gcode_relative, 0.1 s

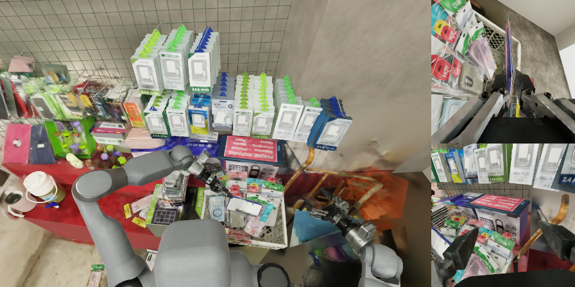R 302 -457 387, 90 36 -23, 37 -93 1, 88. L 353 -127 292, -38 -72 -59, -86 3 52, 13. Camera -70 -49 1222, 62 -2 -78, -5 -100 -2

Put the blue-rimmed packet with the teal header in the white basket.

T2 G91 G1 X-2.5 Y-2.8 Z-13.7 A0.3 B-2.4 C-1.9 S0.0
